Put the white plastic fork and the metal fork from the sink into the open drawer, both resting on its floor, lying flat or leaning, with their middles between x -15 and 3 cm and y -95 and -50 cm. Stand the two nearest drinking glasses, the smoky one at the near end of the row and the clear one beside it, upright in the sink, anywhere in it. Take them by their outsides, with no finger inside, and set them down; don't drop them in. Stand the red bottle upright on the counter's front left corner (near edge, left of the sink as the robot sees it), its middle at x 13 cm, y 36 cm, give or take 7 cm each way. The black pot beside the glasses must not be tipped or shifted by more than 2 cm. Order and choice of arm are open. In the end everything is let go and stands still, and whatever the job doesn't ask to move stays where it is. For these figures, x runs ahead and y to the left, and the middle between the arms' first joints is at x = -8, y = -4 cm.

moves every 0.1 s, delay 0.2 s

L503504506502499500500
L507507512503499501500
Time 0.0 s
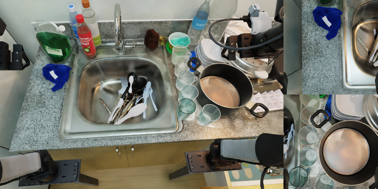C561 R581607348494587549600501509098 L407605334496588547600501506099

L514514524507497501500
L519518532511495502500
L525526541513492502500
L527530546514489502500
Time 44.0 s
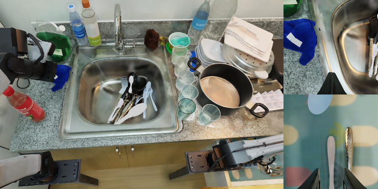C561 R653752291537593502507500400028 L423637350511583555598499482000

R503422490
R502423491
R504423494
R504423495502499497500
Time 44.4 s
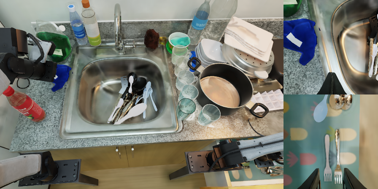C561 R653721288536593501506498400028 L423637350511583555598499482000

R502423496
R502423497
R509421500501499497500
R516417501502499495500
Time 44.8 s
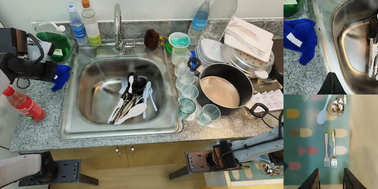C561 R651697287534594501507499400028 L423637350511583555598499482000

R510417505502497494500
R501419510502495495500
R486428521502489495500
R476435531502484495500
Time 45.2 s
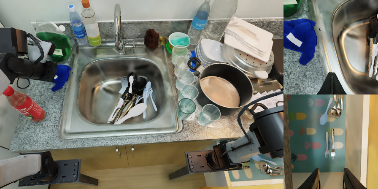C561 R650670287534594501507499400028 L423637350511583555598499482000

R462450540502479496500
R456460544502477496500
R449471547502475497500
R447476547502475498500
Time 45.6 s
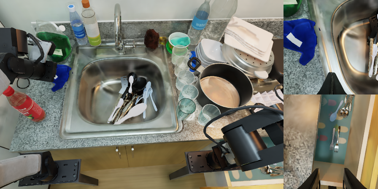C561 R637651296535593508526499403028 L423637350511583555598499482000

R447481542503475499500
R447483537502476499500
R449487531501476499500
R452489527501476499500
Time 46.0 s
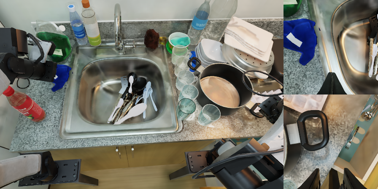C561 R616644311530593522559500419028 L423637350511583555598499482000

R455492522501476499540
R457493519501475499540
R458495516500474499540
R458498514499473500530
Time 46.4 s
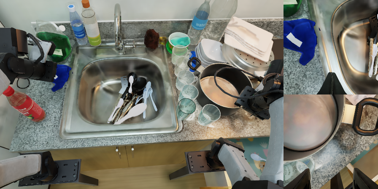C561 R597642319521592532583500444058 L423637350511583555598499482000

R458500512499473500518
R459501510499472500500
R459503508499471500500
R458505507498469500500
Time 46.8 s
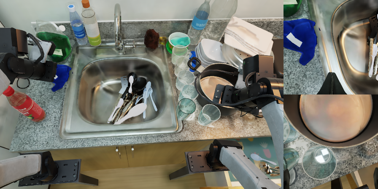C561 R581642323510592537597500475096 L423637350511583555598499482000

R457508506497468500500
R456510505497467500500
R457516504496467500500
R458523503495468499500
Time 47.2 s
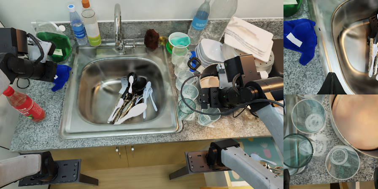C561 R568641324497591541600499508096 L423637350511583555598499482000

R468533500495475499500
R478539499495481499500
R489537497495489499500
R494529497495493499500
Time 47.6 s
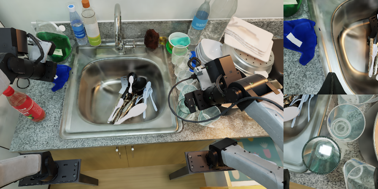C561 R556647326486591538593499538096 L423637350511583555598499482000

R496520497495496499500
R497513498496497499500
R497510498496498500500
R498509498497498500500
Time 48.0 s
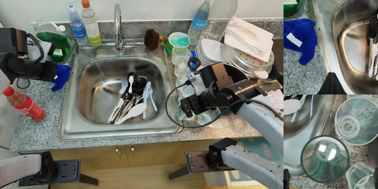C561 R555654326484592536590499543096 L423637350511583555598499482000

R498509498497498500500
R498509499497498500500
R498507499497498500500
R499504499
hold
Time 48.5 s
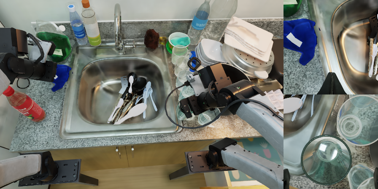C561 R554656325484593533590500545096 L423637350511583555598499482000

hold
hold
hold
R500506500500501500492
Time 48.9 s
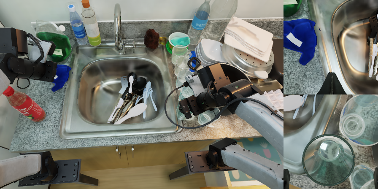C561 R554656325483593532589500546096 L423637350511583555598499482000

R499511500500501500492
R498515499499501499495
R498516500
R498516500
R499516500
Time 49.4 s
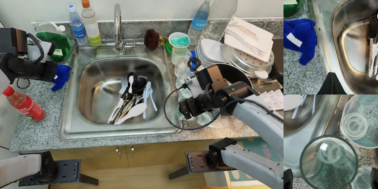C561 R553660326483593532589500547089 L423637350511583555598499482000

R499513501
R498510503
R498508504
R499507504
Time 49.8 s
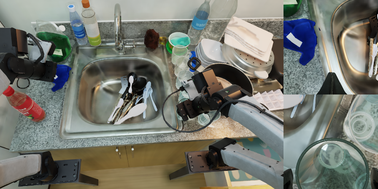C561 R552665326483593532588501547089 L423637350511583555598499482000

R500505502
R500502501
hold
hold
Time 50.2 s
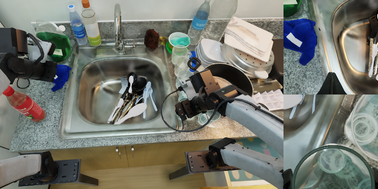C561 R551667327483593531588501547089 L423637350511583555598499482000

hold
R501500501501502500465
R501499501501502500465
R501500500500501500484
R501499500500501500484
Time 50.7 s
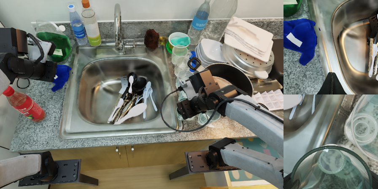C561 R551667327483593532589501546070 L423637350511583555598499482000

R501499500500500500484
hold
R500493497
R499487494
R497476492
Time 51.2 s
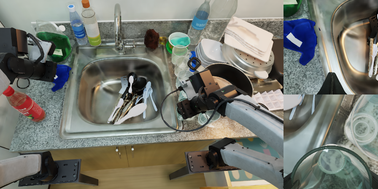C561 R551667327483593532589501545070 L423637350511583555598499482000

R495465496
R476461508505499502490
R459461518508498504490
R440475524506497504490
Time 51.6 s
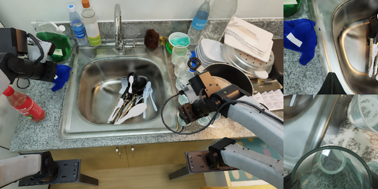C561 R552664321486596526588500547070 L423637350511583555598499482000

R431487527504498503490
R424494530504498503490
R423496531504499503490
R423499532504499503490
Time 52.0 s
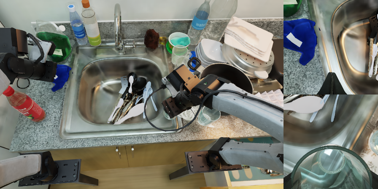C561 R533660326483595527584499554070 L423637350511583555598499482000

R422502532504498504490
R422506532504497504490
R423509532504497504490
R423511533503497504490
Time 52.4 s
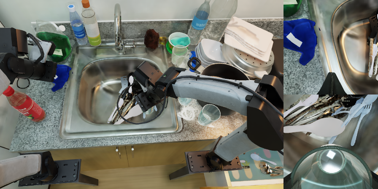C561 R509666334482595526582499558070 L423637350511583555598499482000

R423513533503496504490
R426516538504496504490
R430520542503496504490
R444527550503497503490
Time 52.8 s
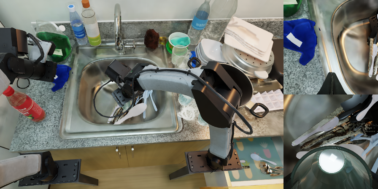C561 R482676344481595526579499562070 L423637350511583555598499482000

R455532556503497503490
R469536554502497502490
R479537556502498502490
R487534545502498502490
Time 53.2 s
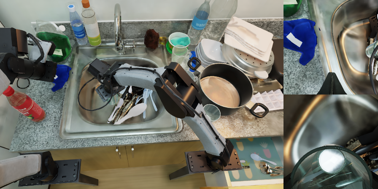C561 R465690358479594526577499563070 L423637350511583555598499482000

R489530533502497503490
R490521520502497504490
R488512514502497505490
R490504512502497504490
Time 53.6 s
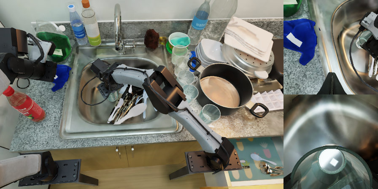C561 R465706368482595526578498563070 L423637350511583555598499482000

R492504511502498503490
R494504509501498503490
R496503508
R497504507
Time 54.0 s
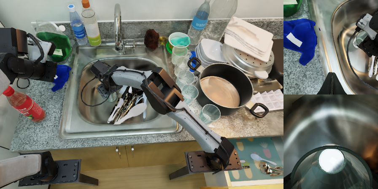C561 R463706369479594527577499563070 L423637350511583555598499482000

R497504507
R497504507
R498504507
R500503505
R501503503
